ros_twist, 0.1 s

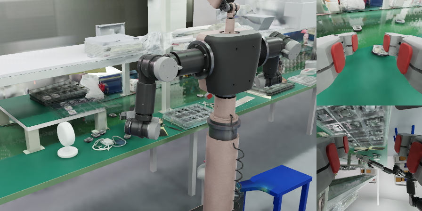R 380 -291 119, 16 79 -59, -98 20 -1, 105. L 603 174 54, 88 -27 -39, -30 -95 -2, 63. Base. Camera -1151 1213 860, 76 -55 -34, -58 -81 0

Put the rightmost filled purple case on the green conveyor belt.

right_twist: {linear: {x: 0.000, y: 0.000, z: 0.000}, angular: {x: 0.00, y: 0.00, z: 0.00}}
right_gripper: {position: 0.105}
left_twist: {linear: {x: -0.059, y: 0.204, z: -0.009}, angular: {x: 0.00, y: -0.13, z: 1.02}}
left_gripper: {position: 0.062}
cmd_vel: {linear: {x: 0.000, y: 0.000}, angular: {z: 0.00}}
